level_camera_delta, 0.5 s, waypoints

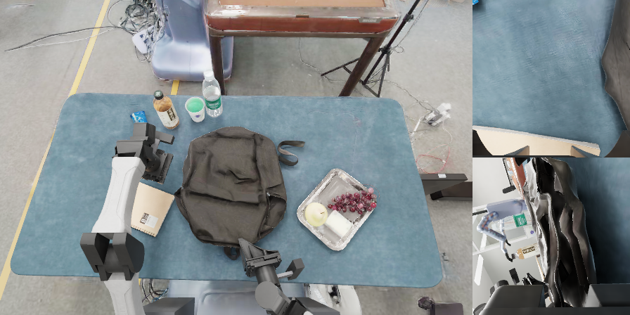R 5 796 62, -26 32 91, -10 93 -35, 9. L -291 826 270, -5 98 18, 96 10 -26, 50. Camera 885, -1 92 39, 100 1 0

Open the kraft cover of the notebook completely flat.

R499498500500500501491 L497530505493501489499
